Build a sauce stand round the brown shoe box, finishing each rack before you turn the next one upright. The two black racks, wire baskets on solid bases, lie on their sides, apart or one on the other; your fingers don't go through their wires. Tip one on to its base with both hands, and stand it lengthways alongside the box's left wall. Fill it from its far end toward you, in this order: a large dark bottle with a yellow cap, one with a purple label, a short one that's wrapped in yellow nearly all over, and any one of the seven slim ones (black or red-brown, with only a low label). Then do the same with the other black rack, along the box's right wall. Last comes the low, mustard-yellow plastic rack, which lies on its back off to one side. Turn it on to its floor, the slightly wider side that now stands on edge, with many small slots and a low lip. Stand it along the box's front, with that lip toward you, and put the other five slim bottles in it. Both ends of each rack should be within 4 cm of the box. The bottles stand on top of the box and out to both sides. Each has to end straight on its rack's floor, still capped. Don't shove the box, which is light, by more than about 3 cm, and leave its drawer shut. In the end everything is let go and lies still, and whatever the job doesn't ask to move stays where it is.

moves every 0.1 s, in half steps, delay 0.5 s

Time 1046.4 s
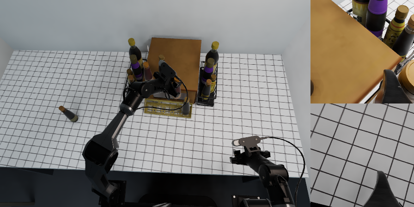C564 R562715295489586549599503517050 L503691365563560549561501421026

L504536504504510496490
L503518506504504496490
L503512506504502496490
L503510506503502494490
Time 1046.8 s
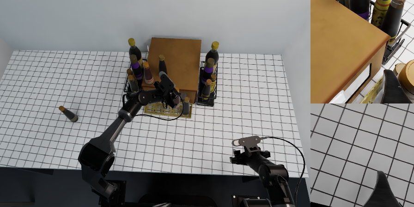C564 R562715295489586549599503517050 L502702359567560543553501415026

L502512504
L502510504
L500506504
L500504504
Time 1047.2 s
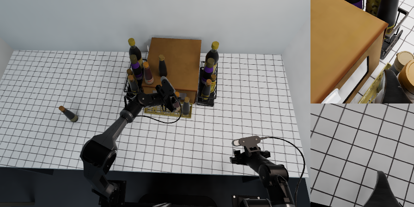C564 R562715295489586549599503517050 L503710358570559540548502412026

L502504504500500496490
L502504504
L502500504
L500494502
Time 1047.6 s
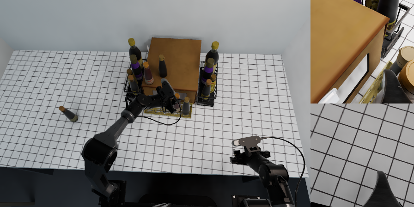C564 R562715295489586549599503517050 L503714358571559540547503412026

L500488502
L500486502
L500486502
L500486502
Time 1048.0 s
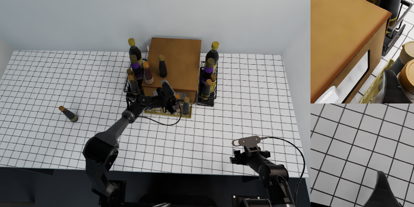C564 R562715295489586549599503517050 L503717359571559539547503412026

L500488502
L502490500
L502490500
L502492500
L502492500
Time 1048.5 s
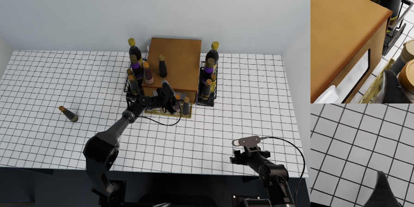C564 R562715295489586549599503517050 L503717359571559540547502412026

L502492500
L502492500
L502494500
hold
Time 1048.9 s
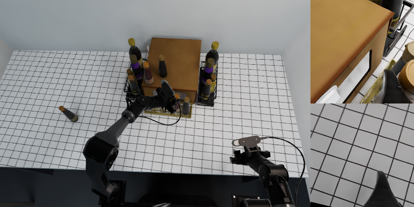C564 R562715295489586549599503517050 L503717359571558540548502412026

hold
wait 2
L500518500
L500530500
L498536502
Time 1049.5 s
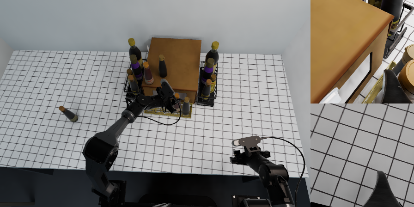C564 R562715295489586549599503517050 L503716360571557541548502412026

L498544502
L496546502
L496542502
L496540502
L496538502
L496538502
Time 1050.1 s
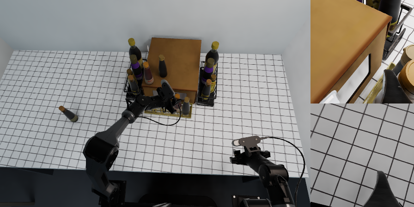C564 R562715295489586549599503517050 L504717359573556540547503412026

L496534500
L496530498
L496524498
L496522498
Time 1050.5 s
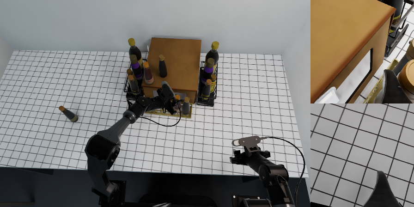C564 R562715295489586549599503517050 L504721360572556541547503412026

L496522498
L496522498
L496518498
L498512498
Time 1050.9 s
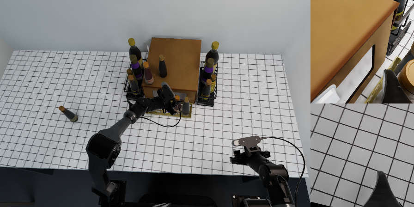C564 R562715295489586549599503517050 L504723360572556541547503412026

L500504500
hold
hold
L500500500500502500540
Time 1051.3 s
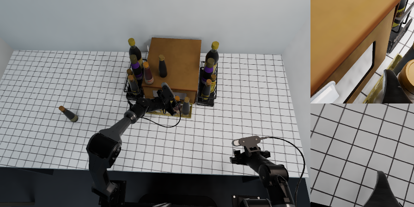C564 R562715295489586549599503517050 L503724360572557541548503412026

L500500500500502500540
L500500500500502500533
L500500500500502500513
hold
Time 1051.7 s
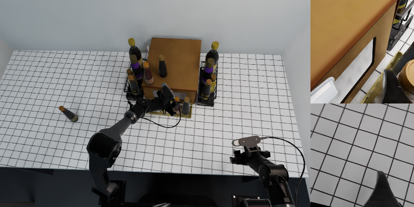C564 R562715295489586549599503517050 L503725360571557540548502412026

hold
hold
hold
L485490490
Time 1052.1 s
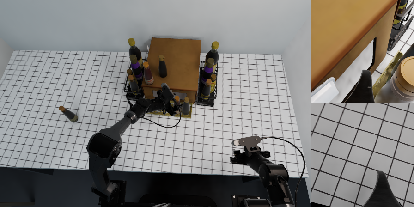C564 R562715295489586549599503517050 L503725360571557541548502412063

L468478481
L447460474500496500500
L436448471498494500500
L432436481494484501500
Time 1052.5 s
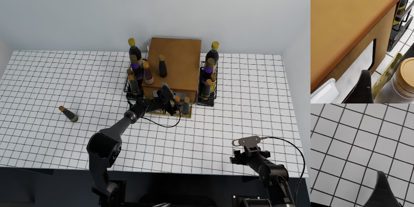C564 R562715295489586549599503517050 L503725360572557540548502412064

L429428494492474503500
L428424508492466503500
L427422518496462502500
L429414528500460500500
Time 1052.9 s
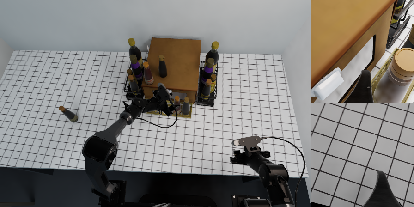C564 R562715295489586549599503517050 L498720358572557541548503412064

L429410530502460500500
L431410532504460502500
L433414531504460502500
L437422529502460502500
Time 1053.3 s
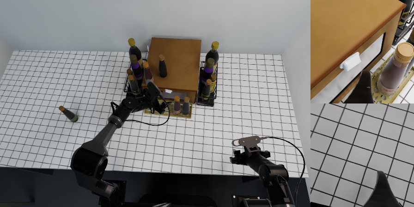C564 R562715295489586549599503517050 L487709358565559548559500419064

L441428529502460502500
L445434530502460500500
L447436532504460498500
L463454530504468498500
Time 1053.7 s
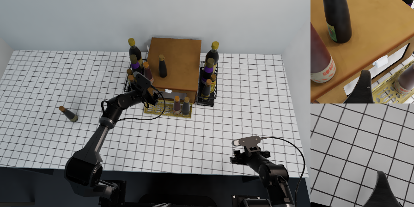C564 R562715295489586549599503517050 L477695363553559560574501433064

L479474526504480498500
L490492523502488498500
L496500523502490498500
L498498522502490498500
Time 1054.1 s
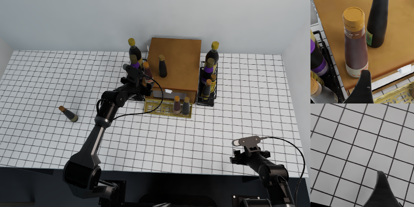C564 R562715295489586549599503517050 L468684368538560570587503450064

L498496520504492498500
L501494514504496498500
L503494508
L505492506
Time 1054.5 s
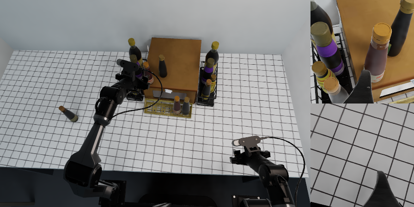C564 R562715295489586549599503517050 L464680371530559575592502461064

L505494506
L503494506
L503494506
L502494504
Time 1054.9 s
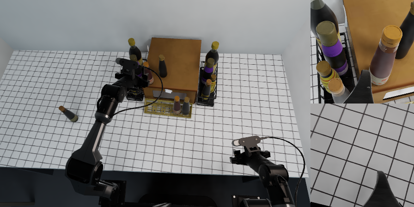C564 R562715295489586549599503517050 L463680374527559576594502465064

L502494504
L502496504
hold
hold
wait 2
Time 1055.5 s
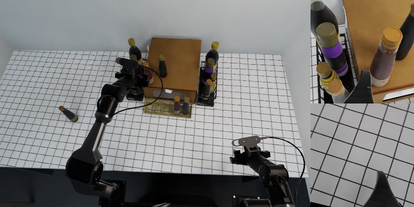C564 R562715295489586549599503517050 L463680374528559576594501465064

hold
L508514517500500502505
L516526536500500502505
L519538548
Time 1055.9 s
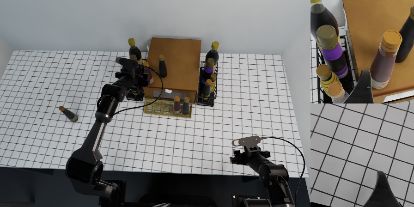C564 R562715295489586549599503517050 L463679375528558577594501465064

L517538548
L514532541
L509516525
L506510521
L506508519
L506510519
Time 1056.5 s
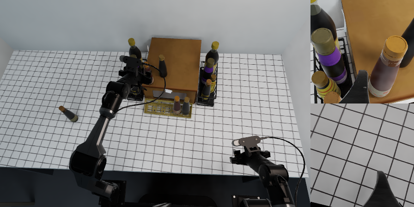C564 R562715295489586549599503517050 L466684380527558577594502465068

L506512517
L506510515
L505508513
L503508514
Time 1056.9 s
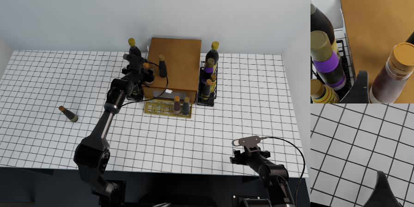C564 R562715295489586549599503517050 L467688385527558577594502465068

L503506512
L501504508
hold
hold
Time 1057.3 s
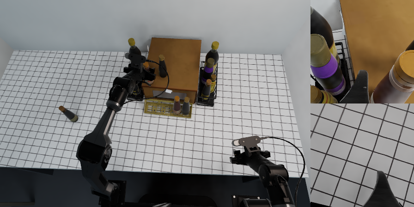C564 R562715295489586549599503517050 L468690388527558577594502465068

hold
hold
L500498500502500500460
L500498500502500500460
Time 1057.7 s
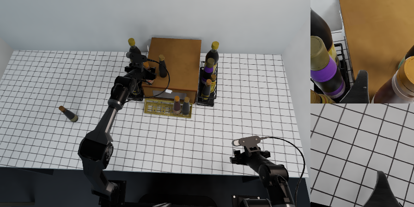C564 R562715295489586549599503517050 L469691390527558576594502465068

L500500500500500500460
L500502498500500500464
L498502498500500500474
L498502498500500500475
L498502498500500500475
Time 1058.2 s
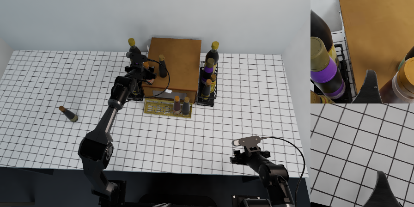C564 R562715295489586549599503517050 L469691390527558577594502465046

L499472492
L499444486502504500490
L508442465502514500490
L515440450506524499490
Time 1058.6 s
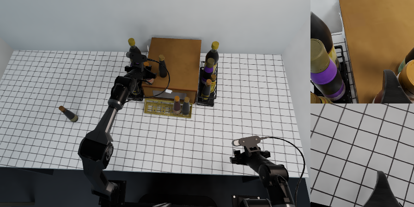C564 R562715295489586549599503517050 L469691390528557577594502465026

L527452435508534497490
L530472426506538495490
L532496426504540496490
L534508428504540496490
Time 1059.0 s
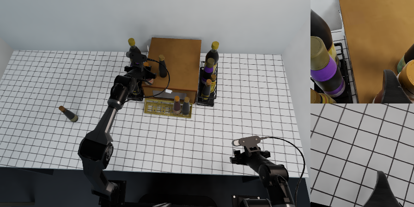C564 R562715295489586549599503517050 L469690389528559575593502464026

L536518438506538495490
L538524444506538495490
L539532456506536495490
L540536463504536496490
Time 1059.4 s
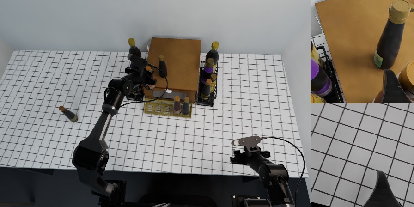C564 R562715295489586549599503517050 L473686378541559570585503447026

L543542471504536496490
L544550477502534496490
L542556483500532496490
L539550488500526496490
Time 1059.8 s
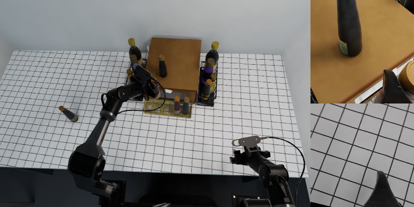C564 R562715295489586549599503517050 L479693368556559559571502430026

L533540490500522496490
L523518493500514496490
L519514492499510494490
L517512492499508494490
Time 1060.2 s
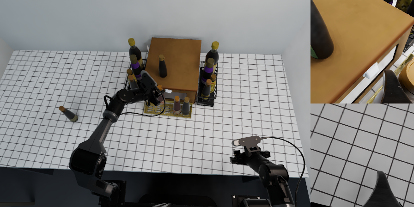C564 R562715295489586549599503517050 L484702363566558548557504418026

L517514492499508494490
L515512494499506494490
L514508497499506494490
L514506497499504494490
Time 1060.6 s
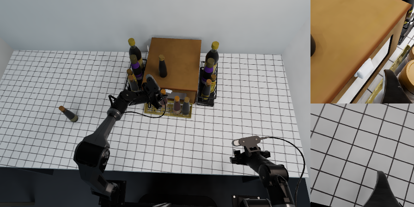C564 R562715295489586549599503517050 L487710363569559542549504413026

L514506497499504494490
L514506497499504494490
L512500499499504494490
L510494499499502494490
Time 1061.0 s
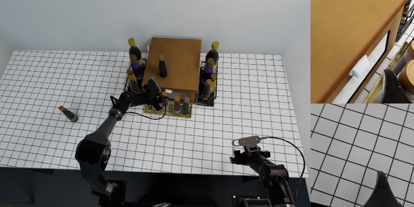C564 R562715295489586549599503517050 L488714362571559539546504411026

L510490499499502494490
L510488499499500494490
L508488499
L508488499
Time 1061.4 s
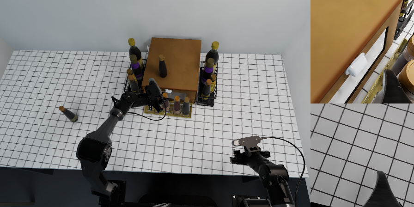C564 R562715295489586549599503517050 L489717362571559538544504410026

L508490499
L506492497
L506494497
L504494498
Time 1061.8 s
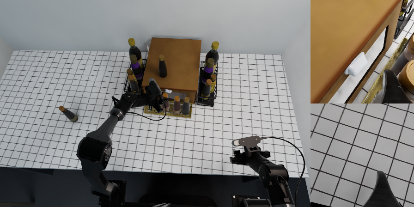C564 R562715295489586549599503517050 L489717362572559538544504410026

L502496498
L502496500
hold
hold
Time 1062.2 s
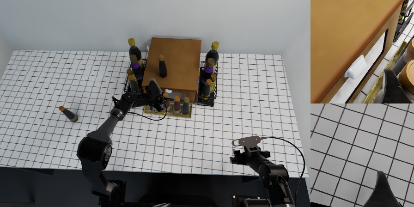C564 R562715295489586549599503517050 L490717362572558538545502411026

hold
hold
hold
L500516502
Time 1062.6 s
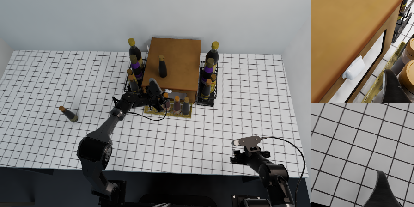C564 R562715295489586549599503517050 L490716361573558537544502410026

L502528502
L502536502
L500542502
L496542504
L494536505
L494534503
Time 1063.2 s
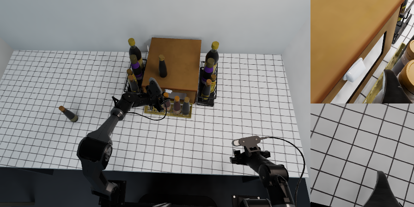C564 R562715295489586549599503517050 L490716362573557538544503410026

L494532503
L494532503
L496528502
L496522500
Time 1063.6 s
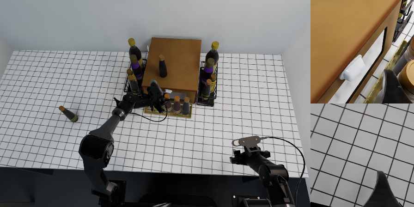C564 R562715295489586549599503517050 L491720362574556537543502410026

L494518501
L494516499
L496516498
L496516498
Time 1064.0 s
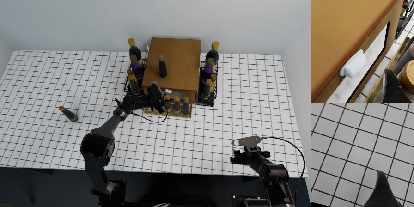C564 R562715295489586549599503517050 L491723363574556537543503410026

L496512498
L496508498
L498506498
L498506498
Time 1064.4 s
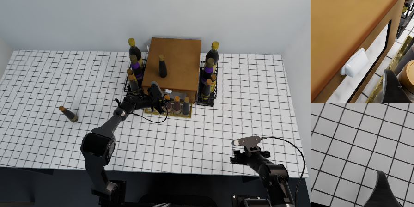C564 R562715295489586549599503517050 L491724363574556537544503410026

L498506498
L498504498
L498504498
L498504498
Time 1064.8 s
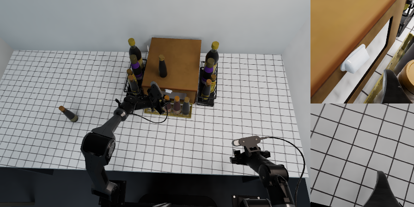C564 R562715295489586549599503517050 L491725363573557538544502410026

L498504498
L498504498
L498504498
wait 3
L500502500500500500531
L500502500500500500531
L500502500500502500525
L502496504502500500506
L502494504
L502494504
L502494504
L483480494
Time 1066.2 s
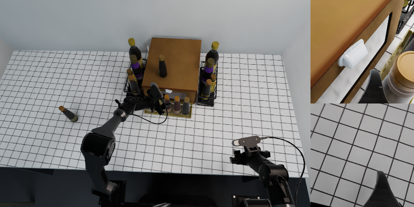C564 R562715295489586549599503517050 L490726362573557537544502410052

L466468486
L456452481498498500500
L451446477496496500500
L461434490492486501500
L468426503490478501500
L476416521492470501500
L480408534496466500500
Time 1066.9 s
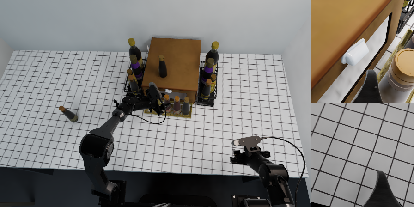C564 R562715295489586549599503517050 L488724362573557538545504411055

L482406540500462500500
L487406544502462500500
L490408541504464500500
L490410541504466502500
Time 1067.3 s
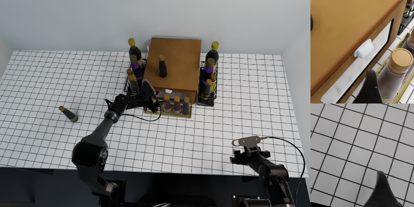C564 R562715295489586549599503517050 L482713361569559542551501414055

L492414541504466502500
L492420541504464500500
L495432543500462498500
L495442547500460498500
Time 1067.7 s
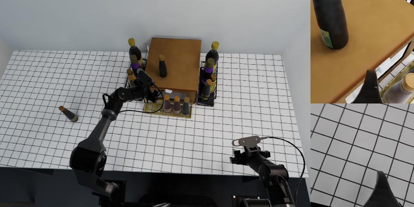C564 R562715295489586549599503517050 L480699368559560553566500425055

L498462540500470498500
L499482530500480498500
L502494522500488498500
L504498520500490498500
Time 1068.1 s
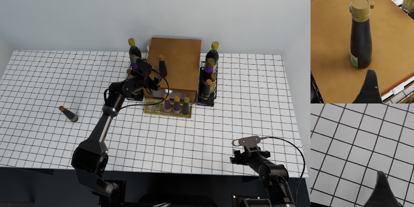C564 R562715295489586549599503517050 L479685375548558566579503439055

L506496517502492498500
L504494518502492498500
L503494514502494500500
L503494508
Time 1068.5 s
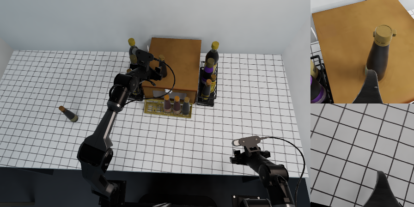C564 R562715295489586549599503517050 L479679381538558572588503452055

L502494504
L500494502
L500496500
L500496500
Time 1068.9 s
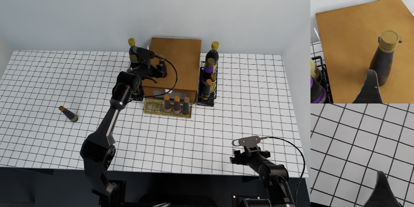C564 R562715295489586549599503517050 L480679384535558573590502456055

L500496500
L502496500
L502496500
hold
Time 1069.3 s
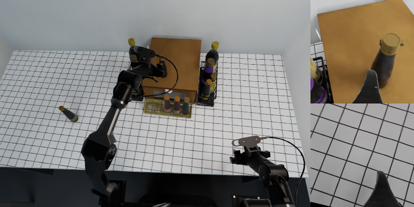C564 R562715295489586549599503517050 L480679385534558574590502457055

hold
hold
hold
L510512517500500498515
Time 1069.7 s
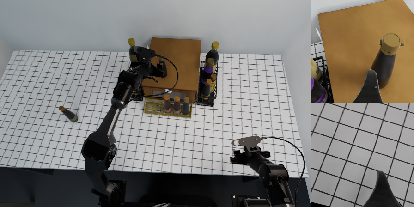C564 R562715295489586549599503517050 L480679385534558574590502457055

L518524536500500498515
L525538548500500500508
L525542548
L523536542
L513522527
L511514523
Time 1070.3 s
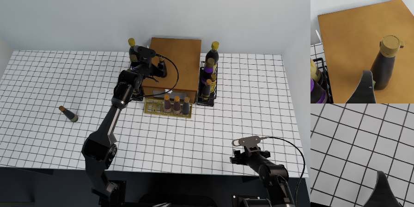C564 R562715295489586549599503517050 L481679386534558574590502457065

L510512521
L510514521
L508516517
L508516515
